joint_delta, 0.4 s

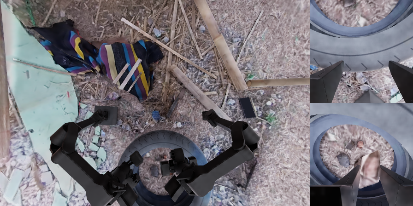R joints 38 99 90 -67 -8 125, -256 -113 233, -25 9 -96, 10 -99 -12, 23. L joints -43 99 94 -77 -1 4, -243 139 248, -8 -11 -99, -64 77 -4, 68. Camera 53 4 834, 5 0 -100, 0 -100 0

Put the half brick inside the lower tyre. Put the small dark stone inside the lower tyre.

R592679598623478562477 L449296309486514445501
